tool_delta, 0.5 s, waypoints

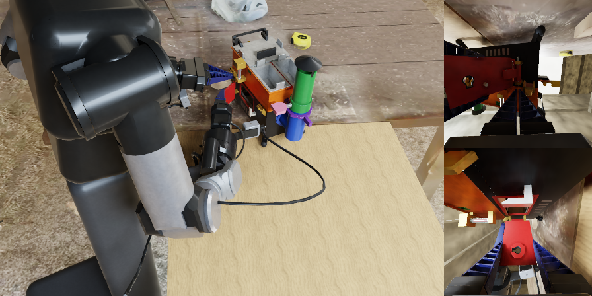R 3 805 951, 13 0 99, 0 100 0, 62. L 22 766 1011, 96 24 14, -15 1 99, 6. Camera 895, 0 73 69, 100 0 0

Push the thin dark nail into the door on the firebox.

R500500500500501501498 L485501489500500500494
